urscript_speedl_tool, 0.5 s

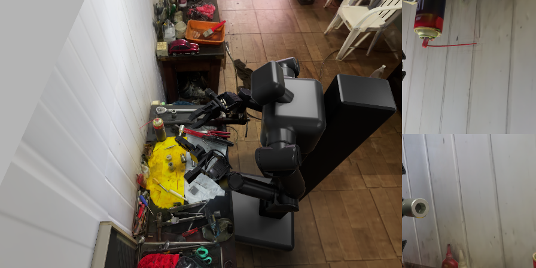R -50 1003 709, -83 10 -55, 14 99 -3, 60. L -112 1012 619, -72 13 68, -15 -99 3, 11. Camera 1276, 0 84 54, 100 0 0

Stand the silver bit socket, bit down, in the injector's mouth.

speedl(in_tool([0.000, 0.000, 0.000, 0.00, 0.00, 0.00]), a=5) # right
rq_move(110) # right
speedl(in_tool([0.000, -0.001, -0.001, 0.00, 0.00, 0.00]), a=5) # left
rq_move(255) # left
